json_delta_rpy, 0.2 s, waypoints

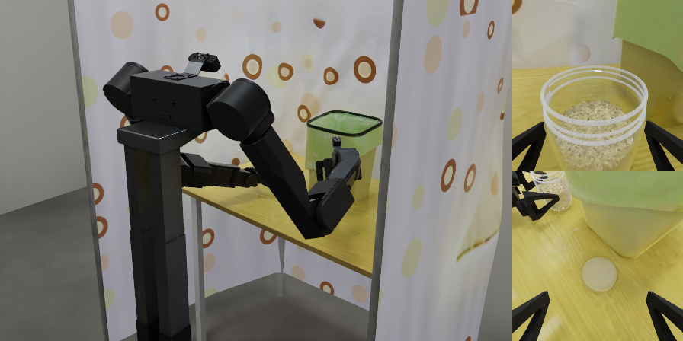R 636 -188 149, 54 51 -67, 69 -73 0, 99. L 754 110 62, 94 -32 -10, -32 -95 0, 100. Base. Camera -974 -1076 838, 75 57 -34, 60 -80 0

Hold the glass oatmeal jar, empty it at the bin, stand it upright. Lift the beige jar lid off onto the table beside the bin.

{"right": {"position": {"x": 0.0, "y": 0.1, "z": -0.1}, "grip": 1.00}, "left": {"position": {"x": -19.9, "y": 12.2, "z": -3.7}, "rotation": {"roll": 0.3, "pitch": 0.7, "yaw": 0.1}}}
